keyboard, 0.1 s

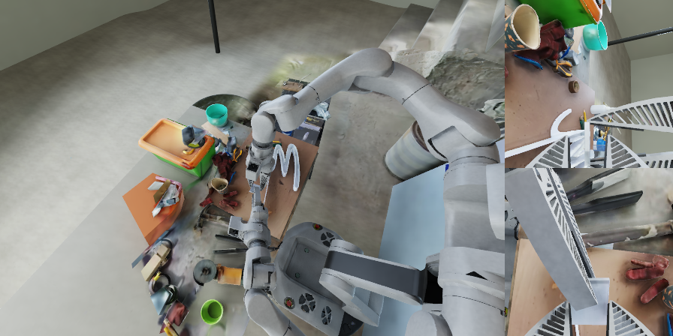R 18 774 389, -6 99 -16, -93 0 36, 35. L 13 775 355, -1 40 92, 15 -91 39, 34. Camera 1007, 0 85 52, 100 0 0

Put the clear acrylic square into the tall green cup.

R> x3
